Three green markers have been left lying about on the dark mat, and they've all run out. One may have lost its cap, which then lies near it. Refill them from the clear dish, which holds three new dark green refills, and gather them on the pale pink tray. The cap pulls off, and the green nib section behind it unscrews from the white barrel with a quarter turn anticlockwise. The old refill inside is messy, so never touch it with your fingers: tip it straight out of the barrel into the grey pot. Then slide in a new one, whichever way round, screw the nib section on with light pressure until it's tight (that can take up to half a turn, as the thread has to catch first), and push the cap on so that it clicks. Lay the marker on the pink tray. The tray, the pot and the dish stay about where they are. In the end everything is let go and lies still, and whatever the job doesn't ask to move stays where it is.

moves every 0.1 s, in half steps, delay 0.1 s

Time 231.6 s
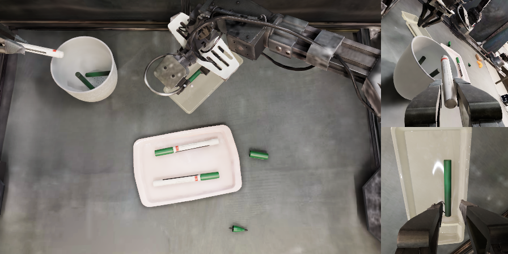C576 R510669324484598513427480565017 L424639318596523486506431428013

R508528500 L519484493510504547490
R506534500 L516482498512502547490
R504538499 L517480504514502546490
R507544496 L516480506514502546490
R507546496499500494500 L517478504514502546490
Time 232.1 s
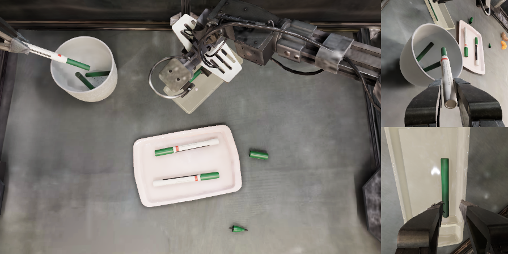C576 R509671324481597515427476564017 L427636317584553487527439425013

R507544496499500494500 L516478506514502546490
R507544494497500495500 L516478506514502546490
R508544492496500493500 L514478507513504542490
R508544492496500493500 L517480508514504538490
R506538492497500495500 L513482509512502530490
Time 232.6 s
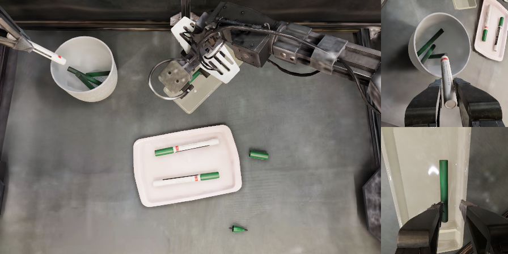C576 R509673325481597515427476564017 L431632316559580489544457422013

R507534494497500495500 L513482509511502528490
R509534494497500495500 L513482509512502530490
R508532492497500495500 L515478509512502530490
R508532492497500495500 L514484507509502518490
R510532491496500493500 L510488508508502506490
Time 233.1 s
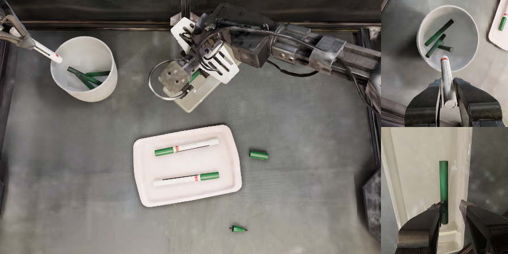C576 R508675325481597515427476564017 L432629316543590492551469419013

R510532491496500493500 L506492509
R507516494 L507492511
R504504499 L506494509
L506492509
L504494509
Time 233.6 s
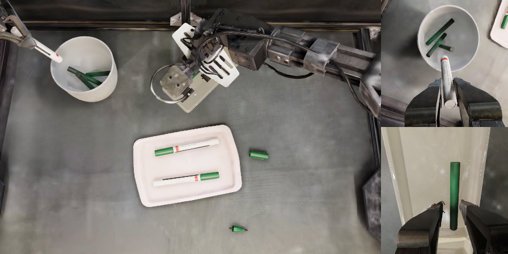C576 R510678324484598514427479564017 L433629316543590494551470419013

L503496503
L502498501
hold
R498496500
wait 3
R498500500 L502478500510494489490
L502458501519488477490
R496500499500500502482 L502446500525484469490
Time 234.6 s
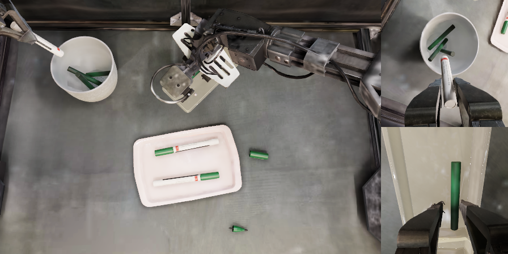C576 R510678324484598514427479565017 L434624317549587501551473418013

R498502500500500500482 L494448500525482469490
R500502500500500500492 L496448499525482469490
R500502500500500500492 L500448498525482467490
R500502500500500500492 L513450486524488465490
L523454476524492465490
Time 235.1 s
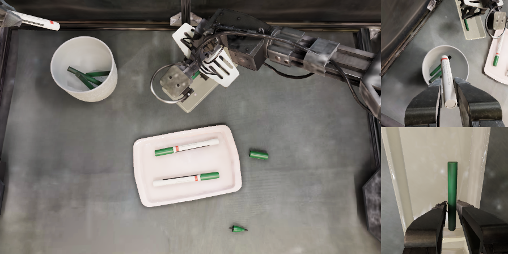C576 R510678325484598514427479565009 L436609315569567527554478419013

L539472459513502468490
L553490448503508470490
L540508461495510481490
L543514458491512482490
L548518453487514481490
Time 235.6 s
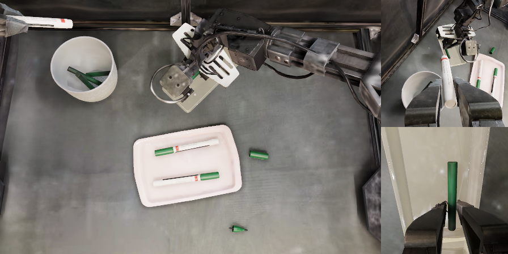C576 R510678325484598514427479565009 L443604308581552527546473415013

L538518462488512486490
L543518456488514486490
L547518451485514483490
L540520461486512487490
L543520458484514485490
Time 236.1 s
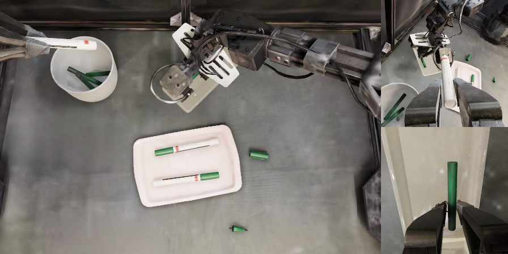C576 R510678325484598514427479565009 L453603298590541514531462413013

L548522453482516484490
L538522462485512489490
R500490500 L541520457483514490490
R501482498 L548520455480516486490
R501484498 L538524464483514492490
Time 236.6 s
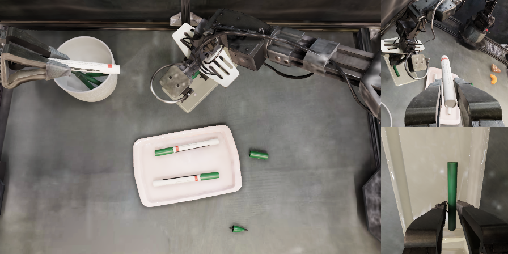C576 R510678324485598514427479565009 L463603289595531501516452414013

R501466496 L543524456482514492490
R504452491 L548522453479516489490
R500452494 L537522460483514492490
R507448478501510506492 L541522457482514492490
R517444461500520508492 L548522453479514491490
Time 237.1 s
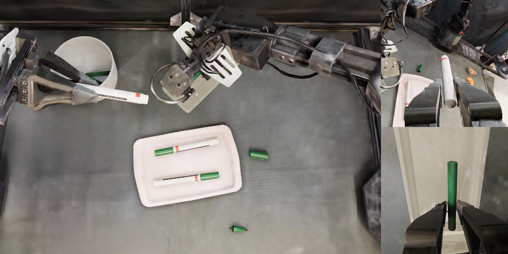C576 R511674322485598513428480567009 L470603282597523491505444417013

R513452468502514508492 L537522460482512494490
R512456458502514508492 L540522455482512494490
R521464445500518508492 L546520453482512492490
R514470459501514506492 L536522462484510496490
R515468453502514508492 L539524457483510496490
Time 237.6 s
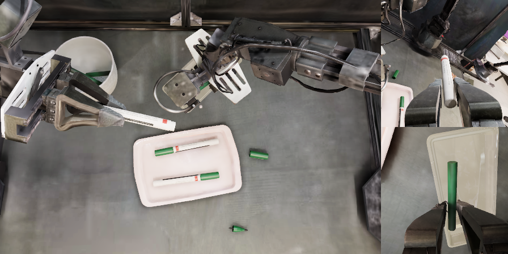C576 R515667311483597515439478576009 L480603272597513478492434425013

R521470445500518508492 L546524455481510497490
R516472459500512506492 L536524462485510498490
R517472454500512506492 L534538463481510499490
R523472443500516508492 L535554468473510499490
R526468430499520511492 L527576475463508501490
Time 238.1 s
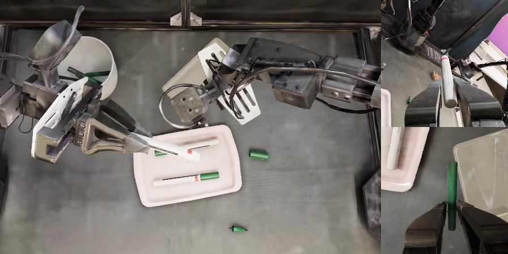C576 R520663299481597516451476584009 L489608265595506471485424437013

R525468426499518511492 L514592480457504503490
R517478452500510506492 L502570491468500504490
R519480454500510506492 L497572497468496502490
R524478447498514507492 L495582495465496501490
R518480458499510504492 L493568496472498503490
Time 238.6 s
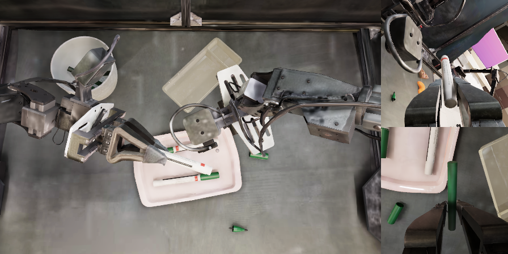C576 R524659287479596517461476589009 L491621264596498471485412455012

R517480452497510505492 L490570494474494502490
R523480445498514507492 L491580496471490501490
R518484456497510505492 L490566494476494502490
R519482452498508507492 L490570494478492503490
R526482446495512505492 L493578496481488505490
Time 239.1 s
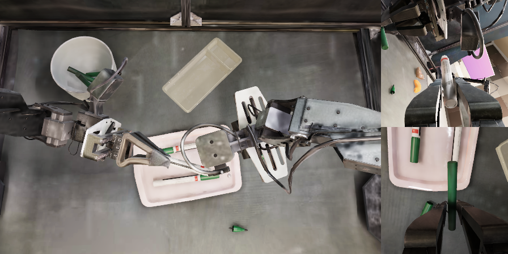C576 R528654275476596517471477593009 L492634265597493477487405472012

R518486456497508505492 L492566492484490504490
R518486450497506505492 L509556487493490506490
R523484445495510505492 L524558488502488510490
R518486456497506505492 L517546487502492510490
R514490457497504503492 L509526494503496503490
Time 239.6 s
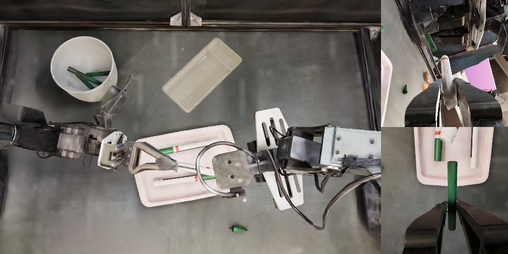C576 R532650264473595515478479595009 L496644263599497485493403475012

R513492460497504503492 L498510499
R512490456497504503492 L496508501
R507492469 L494506501
R495500487 L494506500
R484504496 L494506501
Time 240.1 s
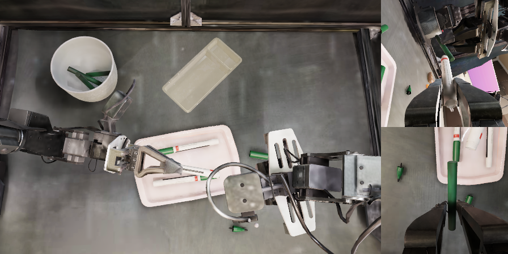C576 R533648257471595514481480596009 L496645263599497486493404475012

R479506499 L496504499
R473502501 L496504499
R473502501500500500492 L496504499
R476502502 L496504499
R477504500 L496504499
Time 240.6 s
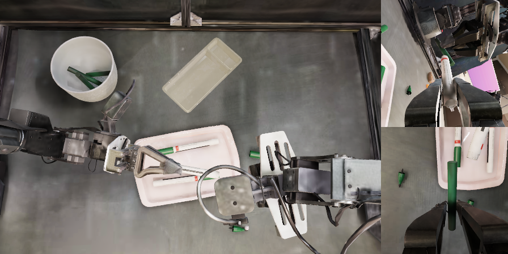C576 R529649257472595514481480596009 L496645263599497485493404474012

R479504499
R484500500
R490502501
R492502502
R494500501
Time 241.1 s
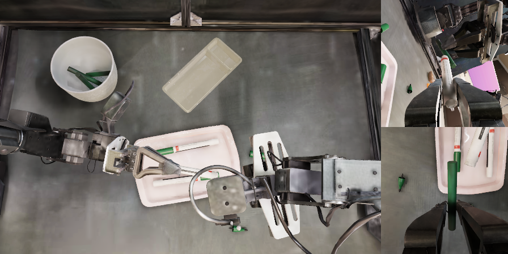C576 R528649257472595514481481596009 L495646263599497485493404474012

R492500502
R492500502
R494500501
hold
hold
hold
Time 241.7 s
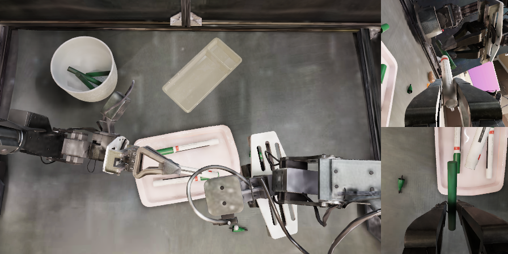C576 R527649257472595514481480596009 L495646263599497486493404474012

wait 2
R500502500494516501492
R502502500490532502492
R502502500488542503492
R504504501488542503492
R504504501490542502492
R506504500490542501492
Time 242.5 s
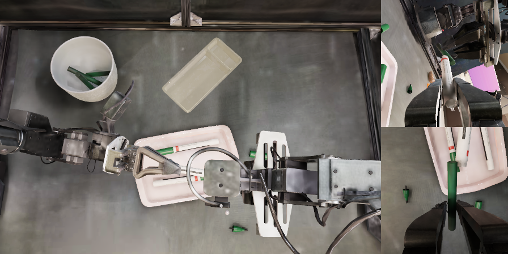C576 R526649256474596514511489599009 L495646263599497486493404474012

R502508501494526500492
R498510500498510499492
R494510501
R490506501
R490506501
